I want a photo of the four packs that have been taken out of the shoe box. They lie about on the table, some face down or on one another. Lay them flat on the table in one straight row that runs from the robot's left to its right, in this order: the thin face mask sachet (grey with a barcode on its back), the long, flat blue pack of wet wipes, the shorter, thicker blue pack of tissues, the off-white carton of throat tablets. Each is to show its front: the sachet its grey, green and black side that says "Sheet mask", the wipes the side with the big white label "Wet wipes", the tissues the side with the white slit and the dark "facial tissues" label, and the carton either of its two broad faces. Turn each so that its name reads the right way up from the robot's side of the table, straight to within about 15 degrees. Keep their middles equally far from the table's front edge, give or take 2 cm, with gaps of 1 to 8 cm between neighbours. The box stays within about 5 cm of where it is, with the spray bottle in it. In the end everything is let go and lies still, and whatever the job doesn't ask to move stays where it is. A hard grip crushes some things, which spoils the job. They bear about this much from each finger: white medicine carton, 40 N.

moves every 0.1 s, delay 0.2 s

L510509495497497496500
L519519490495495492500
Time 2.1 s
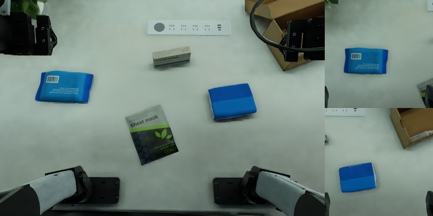C572 R570608313501589546600499499098 L432608318500588548600502497098

L533533481490494490500
L543538476489493489500
L548540473488492490500
L548542474488491492500
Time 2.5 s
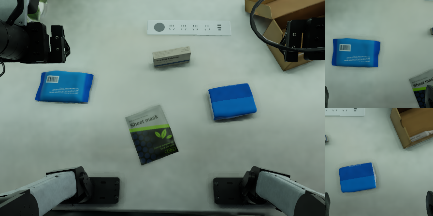C572 R570608313501589546600499499098 L439616315505592539600495499098

L547544475488490495500
L547545476488489497500
L547544476489489499500
L547544477490488500500
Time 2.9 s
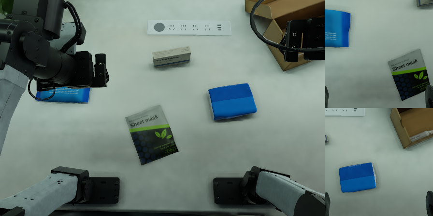C572 R570608313501589546600499499098 L457631305511597524599489501098

L548545477490488503500
L548548478490488505500
L548550477491489508500
L546550475492490509500
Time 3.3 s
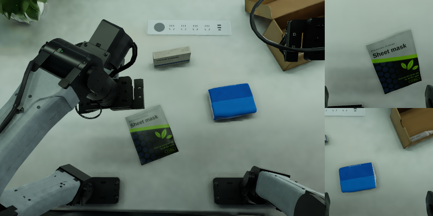C572 R570608313501589546600499499098 L475646296508599511600491504098

L540546476494492511500
L535542477496494511500
L523532482497496511500
L515524485498499510500
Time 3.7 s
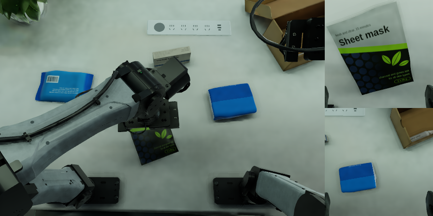C572 R570608313501589546600499499098 L492662287499600501600501505098

L505512493499498507500
L500503499501498504500
L497498501501498503500
L496497501501498503500
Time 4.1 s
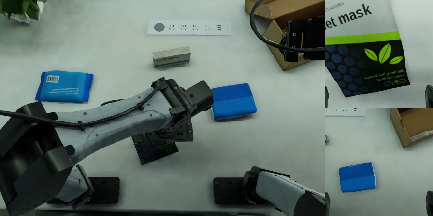C572 R570608313501589546600499499098 L498671282491600498600509504098

L496497501501498503500
L495497501500499503500
L495498500500499503500
L494499498499500503500
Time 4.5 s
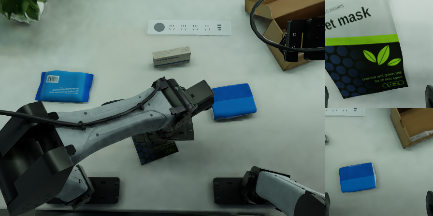C572 R570608313501589546600499499098 L498671282491600499599509506098

L495500497
L497500498
hold
hold
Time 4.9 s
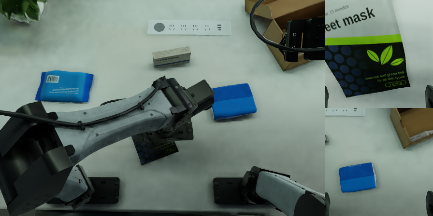C572 R570608313501589546600499499098 L497670282489599499599511506098

hold
hold
L506514503501500498500
L512527505503500496500
L510532503502500497500
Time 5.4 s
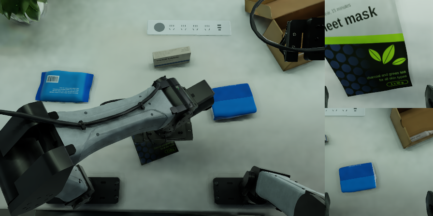C572 R570608313501589546600499499098 L497670282489599498599511506098

L504531500
L502522500501500498500
L501517500
L499514499500500500500
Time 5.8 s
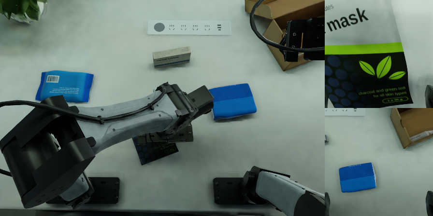C572 R570608313501589546600499499098 L498678282489599499599511506098

L496512498
L492510497499500502500
L489507496499501503500
L485506497
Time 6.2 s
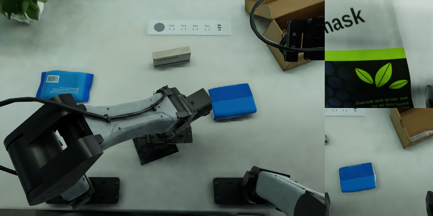C572 R570608313501589546600499499098 L497682282489599498599512506098

L481505496
L473505495
L464504495499502503500
L459504495498502504500
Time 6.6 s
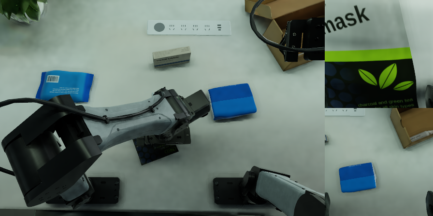C572 R570608313501589546600499499098 L496682282489599499599511506098

L458503494498503504500
L458503493498503504500
L458503492498503504500
L459503492498503504500
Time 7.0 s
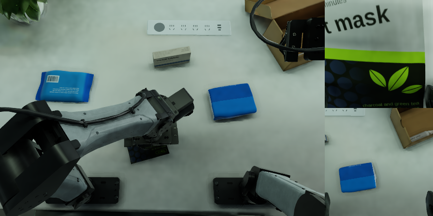C572 R570608313501589546600499499098 L487682282490599499599510506098

L459503492498503504500
L460502492498504504500
L460502492498504504500
L461502492499502503500
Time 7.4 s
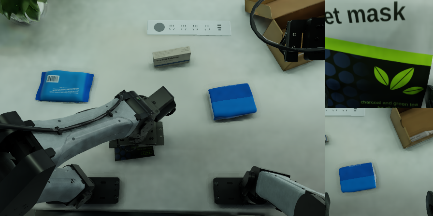C572 R570608313501589546600499499098 L478682281489599498599511506098

L462502492499500503500
L472502492
L483502493499502502500
L491502494499502502500
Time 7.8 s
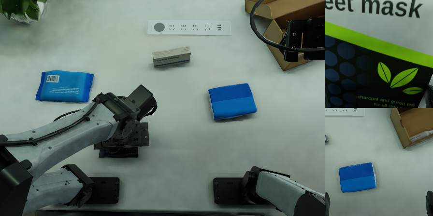C572 R570608313501589546600499499098 L468682280489599498599511508098

L492503494
L492503494
L492503494
L493503495
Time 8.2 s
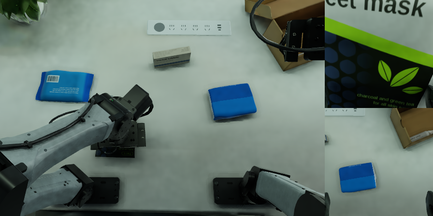C572 R570608313501589546600499499098 L466682280488599498599512507098

L494502495
L495502496
L495502496
L495502496
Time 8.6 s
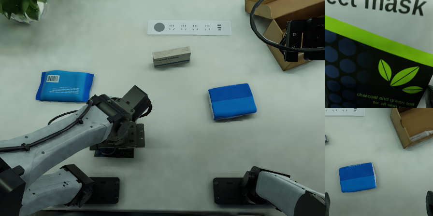C572 R570608313501589546600499499098 L466682280488599499599512507098

L495502496
L495502496
L495502496
L496502496
L496502496
L496502496
L495502496
L495502496
R495513502498517509500 L500502497498500501500
R489526505496534519500 L505502499499499500500
R479547505492549526500 L507502498
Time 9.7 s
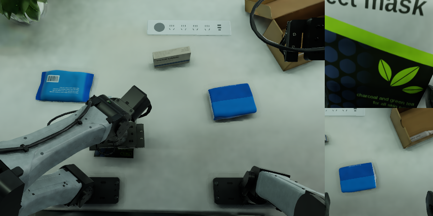C572 R570609313501589545600500498098 L466682280489599499599511506098

R474557507490557528500 L509501498
R471564506488561524500 L507496496497500501500
R470564508488563521500 L505491494496500502500
R470566509487563515500 L503481491495500502500
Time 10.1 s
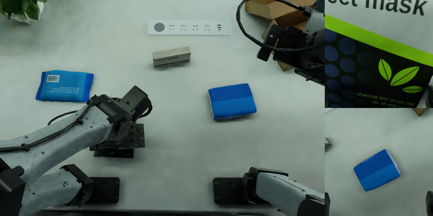C572 R562626312495595532589518458098 L466682280488599499599512507098

R470570509485563512500 L501471491495500502500
R473567506486557506500 L506454497498499499485
R475563504486551502500 L510441503501499496485
R482548500489536498500 L516443510505499493485
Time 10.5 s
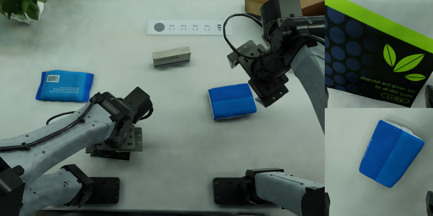C572 R550649311494599514550515415098 L463678276481598492598519505095

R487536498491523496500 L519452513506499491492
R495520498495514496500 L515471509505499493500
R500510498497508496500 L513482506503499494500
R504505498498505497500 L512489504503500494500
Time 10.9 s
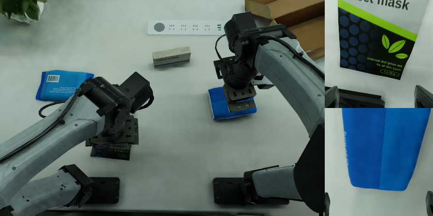C572 R543664310496600501520502402098 L466664279484599496599516505077

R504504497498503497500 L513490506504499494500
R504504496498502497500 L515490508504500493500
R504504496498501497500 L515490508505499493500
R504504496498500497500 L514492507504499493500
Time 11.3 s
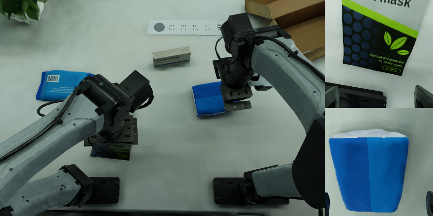C572 R543665311497600501515502401098 L465662278483598495598517505076

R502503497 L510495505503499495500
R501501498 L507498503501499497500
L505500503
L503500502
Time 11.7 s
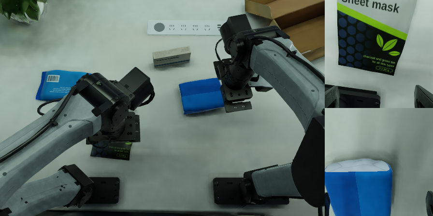C572 R544666311499600500515500401098 L468660279488599497599513506076

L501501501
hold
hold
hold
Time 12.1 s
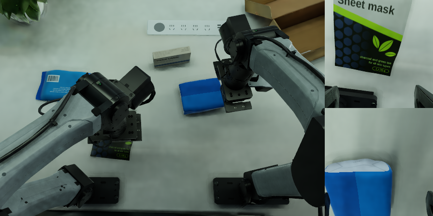C572 R544666311499600500515500401098 L469660280489599498599511507076

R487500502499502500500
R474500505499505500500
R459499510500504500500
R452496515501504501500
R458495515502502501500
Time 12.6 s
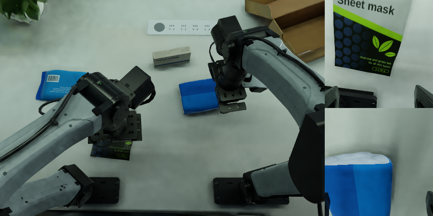C572 R539667310500600498515498401098 L469660280489599498599511507076

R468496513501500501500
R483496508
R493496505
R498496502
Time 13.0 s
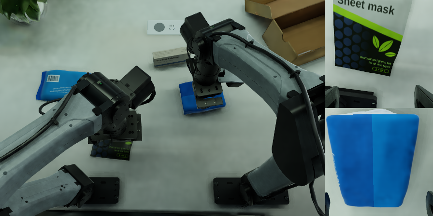C572 R525667314500600499517499401098 L469660280489599498599511507076

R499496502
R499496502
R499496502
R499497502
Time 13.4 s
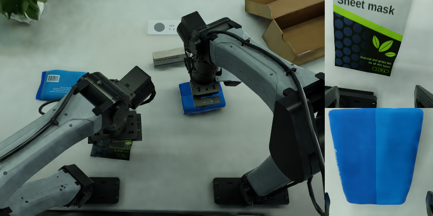C572 R524667315500600499517499401098 L469660280489599498599511507076

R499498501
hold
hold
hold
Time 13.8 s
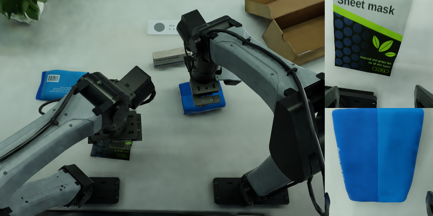C572 R524666315500600500516500401098 L469660280489599498599511507076

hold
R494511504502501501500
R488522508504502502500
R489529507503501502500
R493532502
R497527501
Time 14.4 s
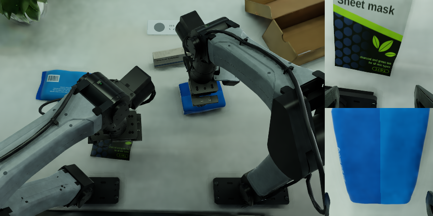C572 R523669316499600500515500401098 L469660280489599498599511507076

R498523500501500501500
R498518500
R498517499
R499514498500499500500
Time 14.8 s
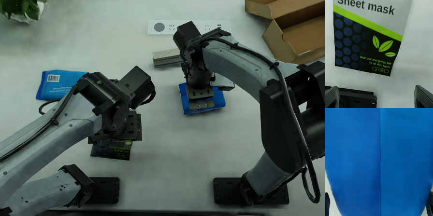C572 R523676316500600500514500401098 L469660280489599498599511507076

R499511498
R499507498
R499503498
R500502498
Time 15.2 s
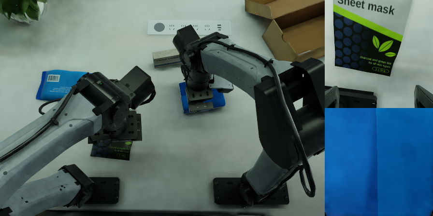C572 R523679315500600500514500401098 L469660280489599498599511507076

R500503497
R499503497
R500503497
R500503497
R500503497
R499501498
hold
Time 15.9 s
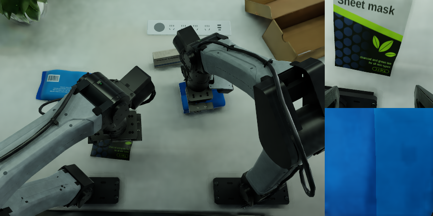C572 R523680315500600499514499401098 L469660280489599498599511507076

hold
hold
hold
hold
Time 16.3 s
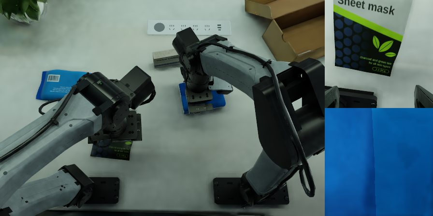C572 R522681315500600499515499401098 L469660280489599498599511507076

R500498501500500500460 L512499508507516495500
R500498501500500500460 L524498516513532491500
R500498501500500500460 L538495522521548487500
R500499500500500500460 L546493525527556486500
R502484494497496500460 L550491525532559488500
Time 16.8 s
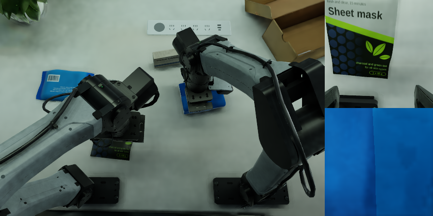C572 R522681315500600500515500401091 L472660282493600505599507490076

R504470488494493499490 L553488526536560489500
R514453487496478504490 L556484527540559491500
R523444489499465509490 L558480527543557492500
R540448488504457512490 L561475527548555494500
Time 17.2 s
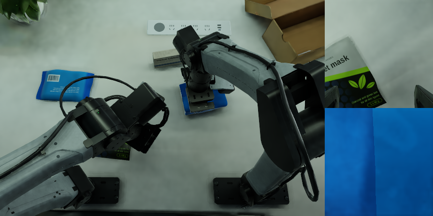C572 R523676313500600497519498402091 L484659286514595529578507438076

R551454490507454513490 L562471526552553494500
R546468492508466509490 L563465526557549494500
R537481493506478505490 L563458525561546493500
R518494494502487503490 L562452523564542494500
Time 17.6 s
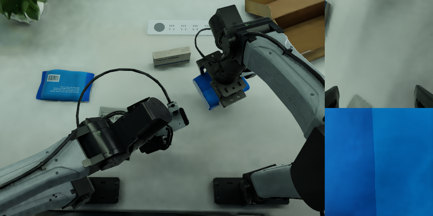C572 R536658312488599505548510413091 L498658291537579548535536413076

R506500497500491502490 L561448520567538494500
R500502499499494502490 L558449517569532495500
R499503500500496502490 L553448514570528494500
R500503501 L549451511567523493500
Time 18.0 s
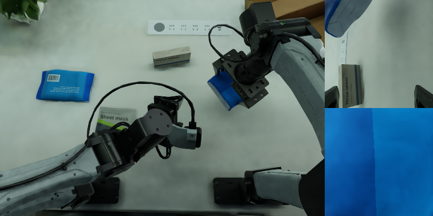C572 R543654310485599506559514420091 L512656296559553560497577436076

R500503501 L545455509565520492500
R501501502 L537474506550516495500
R500501503 L529491503536513498500
R500501503 L519485499525509495500
